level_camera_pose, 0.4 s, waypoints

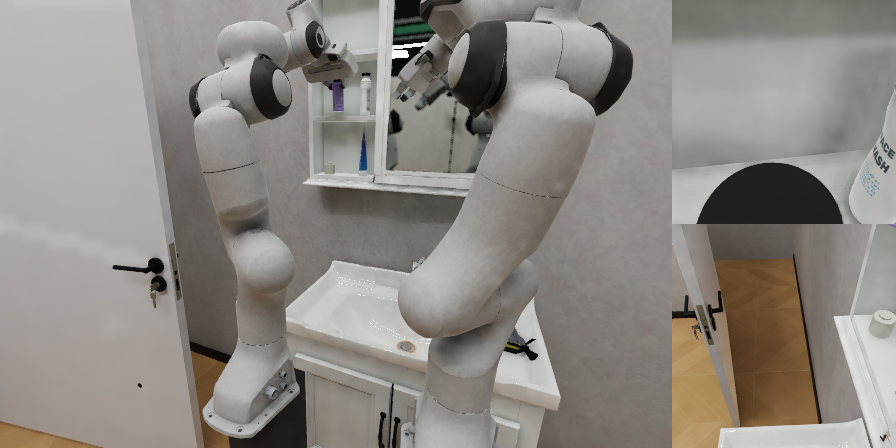R 188 -119 964, -63 71 31, 45 0 89, 66. L 4 -183 1203, 42 68 60, 83 -3 -55, 40. Camera 567, 0 26 96, 100 0 0
R547470491437571531545500589066 L501454551542568560583497445040

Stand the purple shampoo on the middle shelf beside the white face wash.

R547470491437571532545500589066 L507455560540568561583500445035
